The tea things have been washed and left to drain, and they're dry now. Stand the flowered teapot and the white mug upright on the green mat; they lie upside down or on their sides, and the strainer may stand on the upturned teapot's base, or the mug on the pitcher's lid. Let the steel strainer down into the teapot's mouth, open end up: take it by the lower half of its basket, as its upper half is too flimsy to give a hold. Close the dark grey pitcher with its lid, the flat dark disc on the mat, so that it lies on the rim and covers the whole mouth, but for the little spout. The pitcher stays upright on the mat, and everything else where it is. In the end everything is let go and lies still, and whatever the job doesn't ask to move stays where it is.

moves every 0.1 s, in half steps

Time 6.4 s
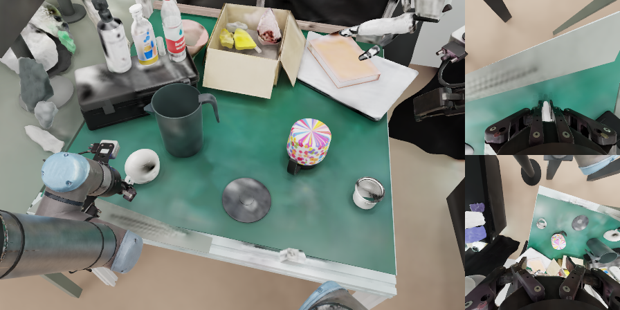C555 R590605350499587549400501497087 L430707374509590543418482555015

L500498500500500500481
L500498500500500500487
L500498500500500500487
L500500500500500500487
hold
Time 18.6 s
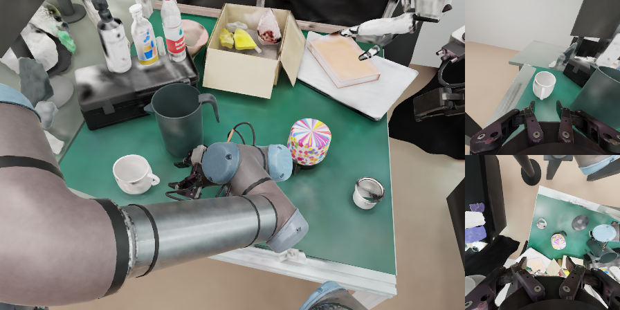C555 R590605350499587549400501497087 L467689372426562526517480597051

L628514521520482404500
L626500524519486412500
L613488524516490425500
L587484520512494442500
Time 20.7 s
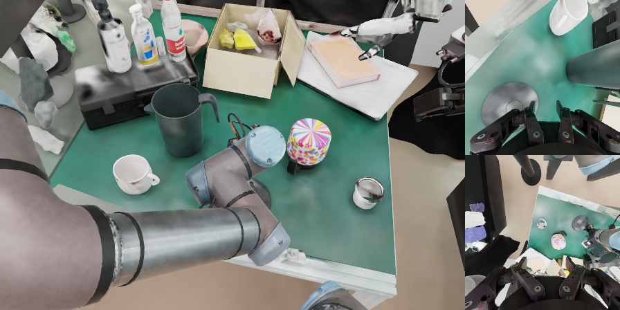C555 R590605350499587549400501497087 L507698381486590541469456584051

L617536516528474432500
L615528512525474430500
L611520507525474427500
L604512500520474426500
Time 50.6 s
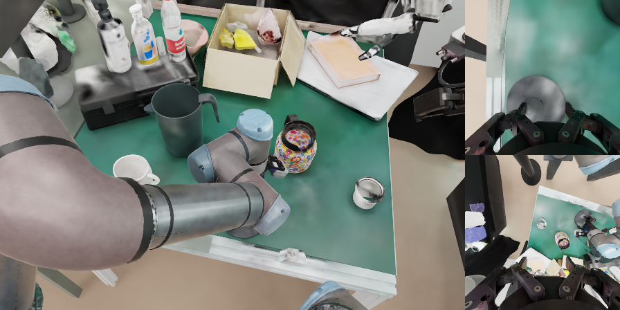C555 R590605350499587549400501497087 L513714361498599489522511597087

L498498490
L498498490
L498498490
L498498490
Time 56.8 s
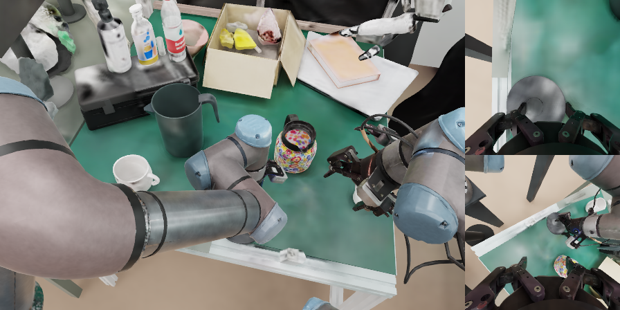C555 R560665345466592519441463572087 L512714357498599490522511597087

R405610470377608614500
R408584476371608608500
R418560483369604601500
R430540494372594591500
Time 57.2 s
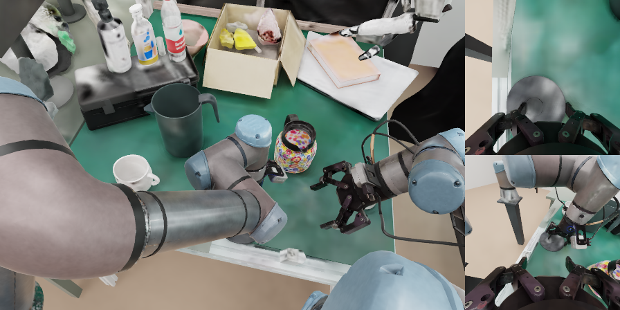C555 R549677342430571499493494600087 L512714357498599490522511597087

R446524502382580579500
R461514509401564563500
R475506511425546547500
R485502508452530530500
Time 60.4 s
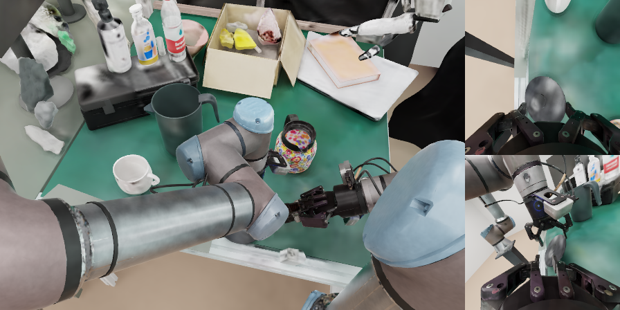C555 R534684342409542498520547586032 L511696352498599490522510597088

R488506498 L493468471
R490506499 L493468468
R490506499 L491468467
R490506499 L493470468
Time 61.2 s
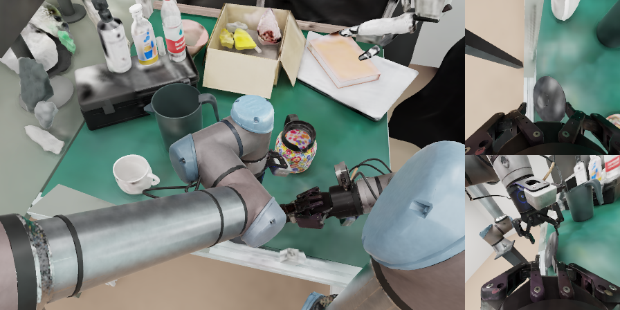C555 R532684342409542498520547586032 L510689347498599490522510597088

R491504498 L494486476
R491504498 L494486476
R493504499 L494488476
R493504499 L495488478
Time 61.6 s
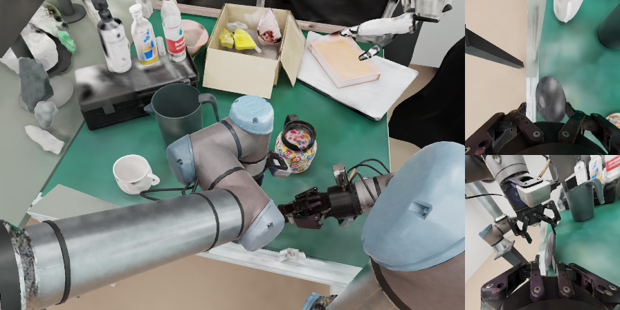C555 R531685342409542498520547586032 L509687345498600490522510597088

R493504499 L494490479
R493504499 L495492481
R494504501 L494492482
R496504499 L496494483
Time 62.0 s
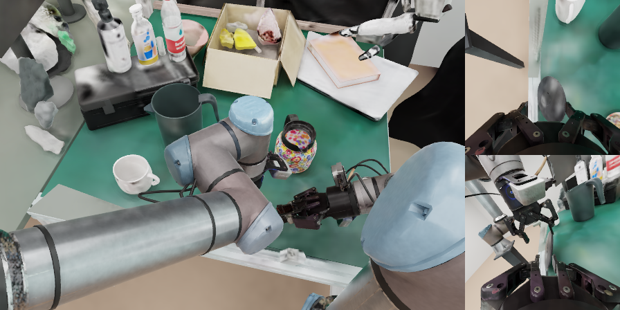C555 R530685342409542498520547586032 L509686343498599490522510597088

R496504499 L496494483
R496504499 L496494486
R497502500 L496496486
L496496486
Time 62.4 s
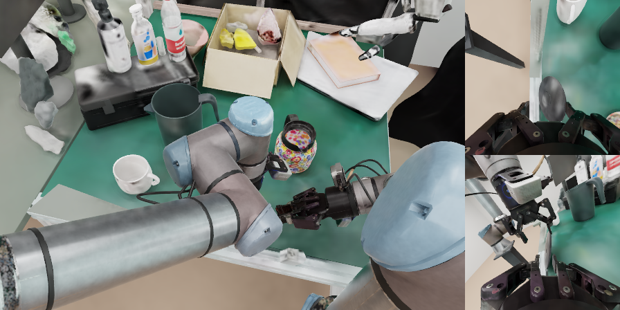C555 R530685342409542498520547586032 L509685342498599490522510597088

L496496486
L496496486
L496496486
L496496486
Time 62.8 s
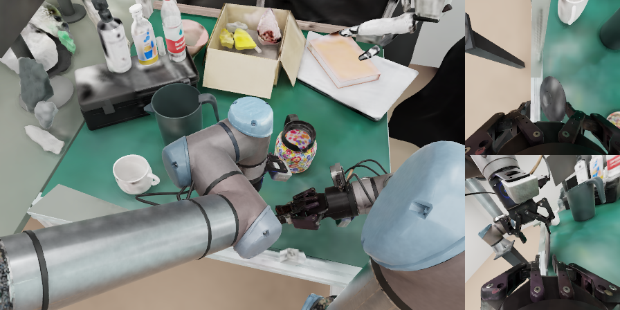C555 R529685342409542498519547586032 L508684341498599490522510597088

L495498488
L495498488
L495498488
L496498489
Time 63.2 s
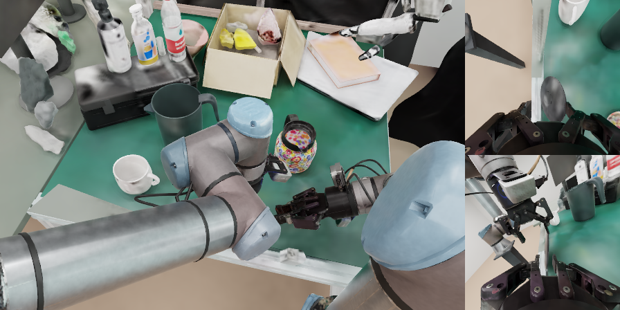C555 R529685342409542498519547586032 L508684340498599490522510597088

L496498489
L498500490
L496500492
L498500493
L498500493
L498502493
L498502493
L497502495
R489506501496500502500 L497502495
R479512503493500502500 L497502495
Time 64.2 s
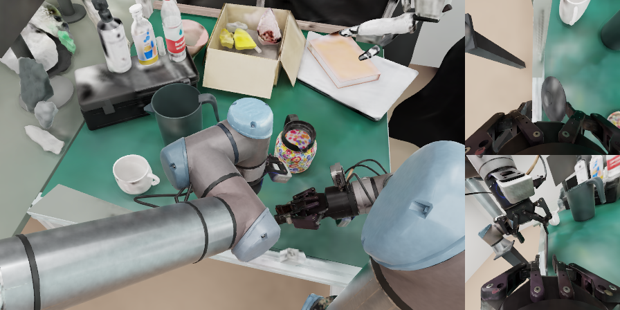C555 R529686342409542498519547586032 L508684340498599490522510597088

R469518506490500502500 L497502495
R466520506490500502500 L497502495
R462520505492500501500 L497502495
R462520502 L497502495
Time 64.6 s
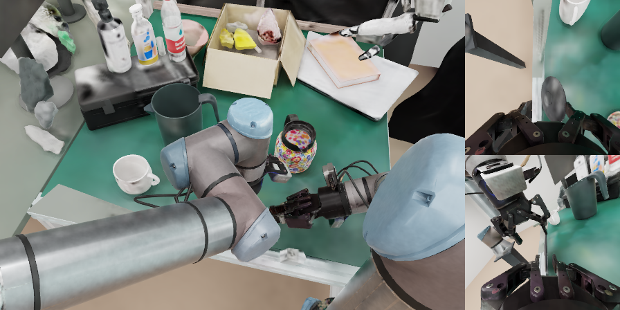C555 R526688343409541496519550584032 L508684340498599490522510597088

R464516499 L497502495
R470514498 L497502495
R476510498 L497502495
R483508499 L497502495
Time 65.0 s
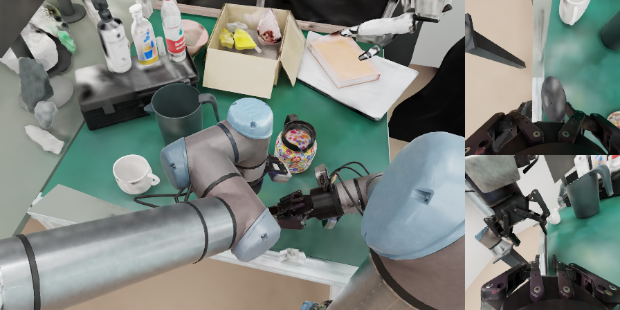C555 R522689343409541496519551584032 L508684340498599490522510597088

R488506498500500500480 L497502495
R493504499500500500480 L497502495
R496502499500500500468 L497502495
R497502500499500502468 L497502495
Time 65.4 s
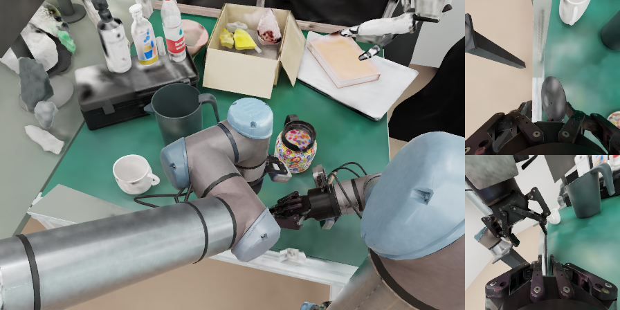C555 R521690343409541496519551584016 L508684340498599490522510597088

R498500499499500502479 L497490500
R498500499499500502488 L498480506
R498500499500500500494 L498470512
R500500500500500500494 L500462516
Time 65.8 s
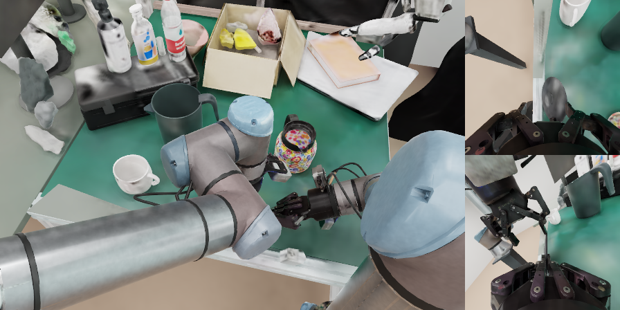C555 R521690343409540496519552584005 L508682340497599489522511597087

R500500500500500500495 L499454520504502498500
L495452519507502498500
L492450516510502498500
L489450517511502499500
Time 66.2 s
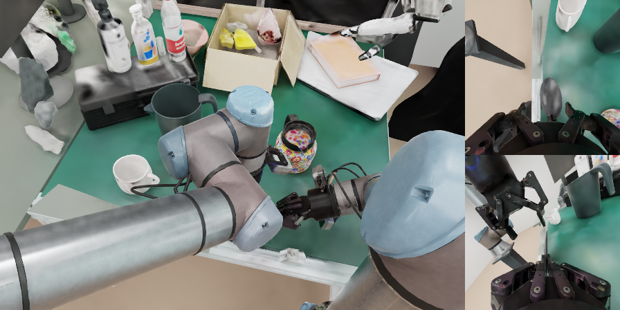C555 R521690343409540496519552584005 L507677342498600491522509597087

L487450515511504499500
L487448515511504499500
L487448515511504499500
L490456512510504498500
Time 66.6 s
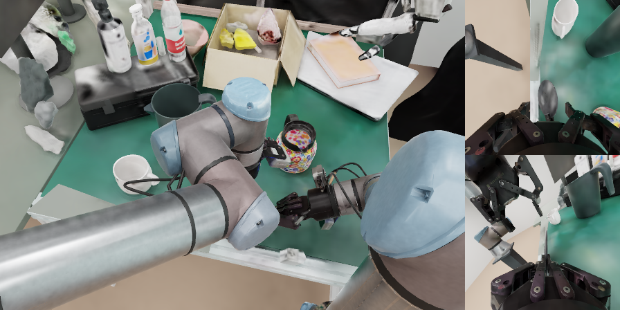C555 R521690343409540496519552584005 L506672344498600496524505597087

R507472498 L481426520518506497500
R514444496 L472396531525508495500
R519416495 L462366539532510496500
R524398496 L454344545538512495500
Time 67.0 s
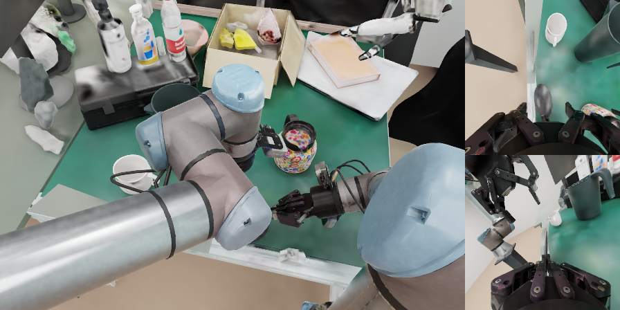C555 R522685343409540495519552583005 L503661347499600505526495596087

R527390496 L452332548541512495500
R521414497 L461368538532510496500
R521412497 L461366538532510496500
R515436497 L473404527523508498500
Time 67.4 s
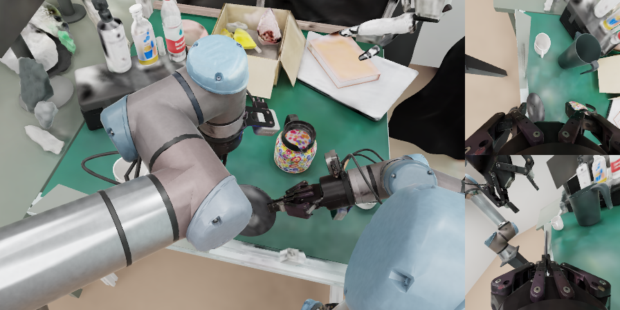C555 R524673342409540495519552583005 L498644352501598520530481593087

R511454499 L480432517517506498500
R507472498 L488458511508504499500
R506486499 L493476505
R503492500 L496486502
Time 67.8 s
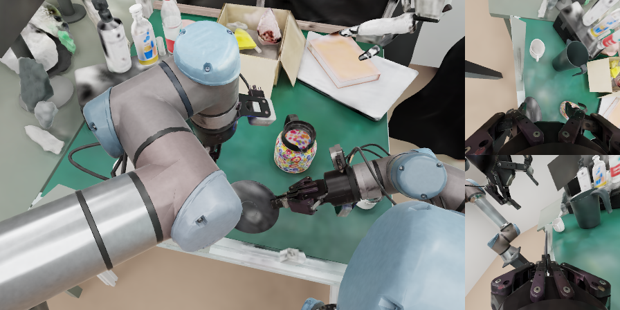C555 R525669342409540495519552583005 L496638354502597524532476592087

L497490500
L499494502
hold
hold
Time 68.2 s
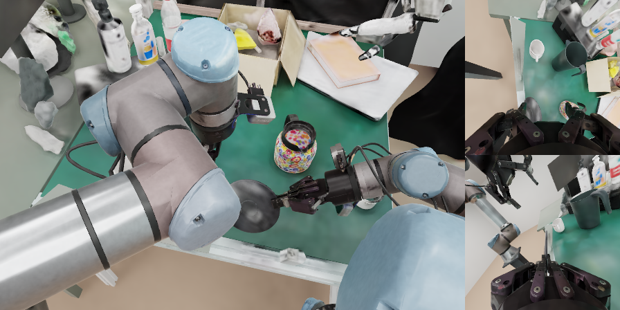C555 R526668342409540496519552584005 L496637354502597525532476591087

hold
hold
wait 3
L490502502500500497500
L464504515501502493500
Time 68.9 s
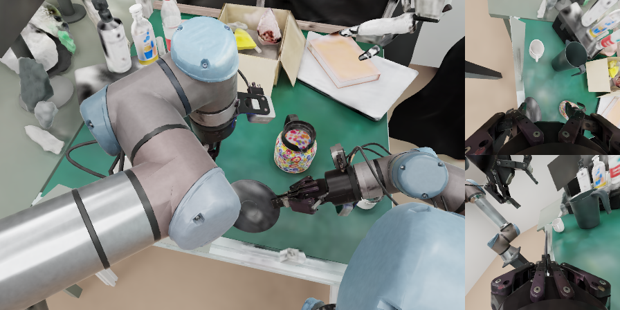C555 R526669342409541496519552584005 L496637354503597525532476592087

L424504528501506483500
L382502542506510474500
L344498547511514465500
L318494546519518461500
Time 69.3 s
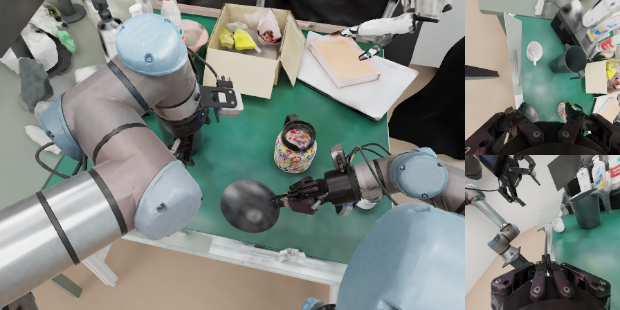C555 R526669342409540496519552584005 L483638359513596526533471590087

L305488538526520462500
L309484526534520466500
L329482514536518473500
L368486505529514480500
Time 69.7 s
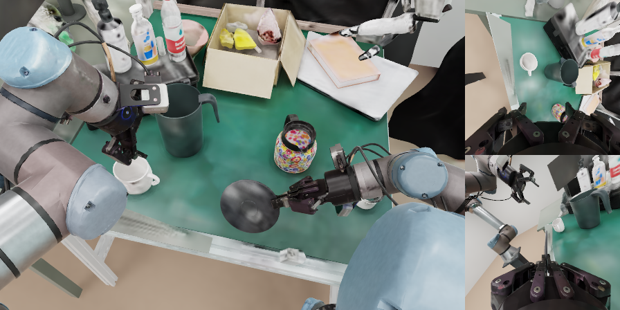C555 R525669342409540496519552583005 L461636363529589535534456583087

L412490500523510488500
L449494496514506493500
L473496498508502496500
L487498497
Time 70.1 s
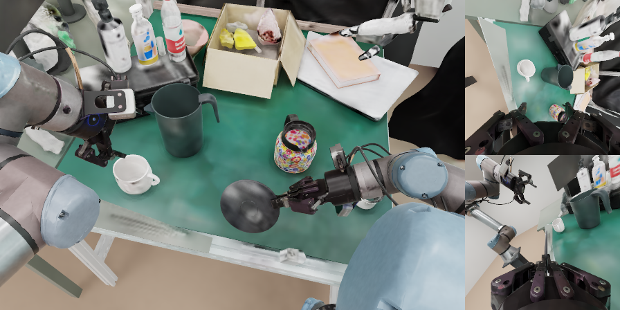C555 R525669342409540496519552583005 L453635363534585540535449578087

L494500498
L497500500
L498500499
hold
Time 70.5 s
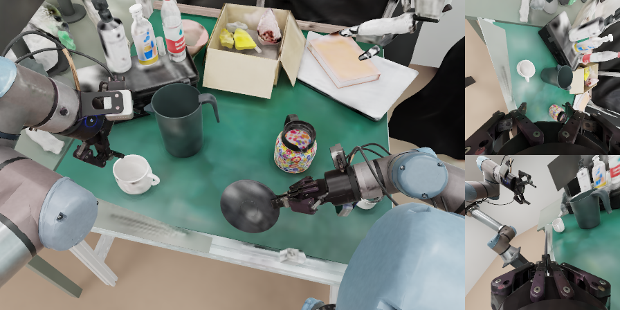C555 R525669342409540496519552584005 L452635363534585541535448578087

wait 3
R497498503
R490488509499504504495
R478472521495506512495
R462452533492510519495
R446430549487514528495
R433412564482518534495
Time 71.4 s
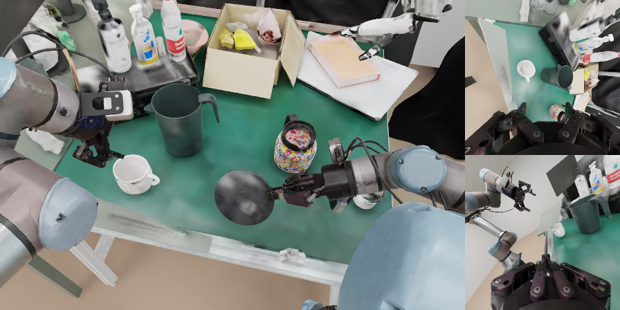C555 R521663345406534498518555581005 L452635363534585541535448578087

R421394580478524539495
R414382595471528544495
R409376609466532544495
R406374622460536548495
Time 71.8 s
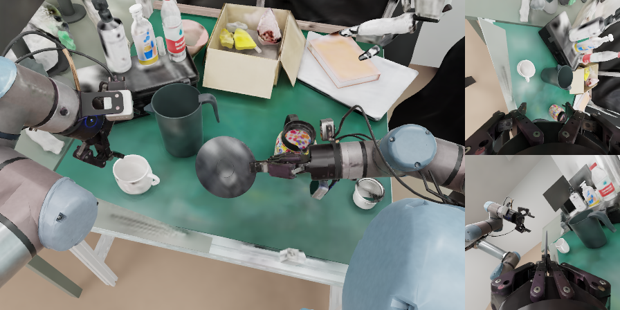C555 R511650356402517506516567573005 L452635363534585541535448578087

R404378634454540545495
R405386642449544543495
R407400649444546539495
R410418652441548534495
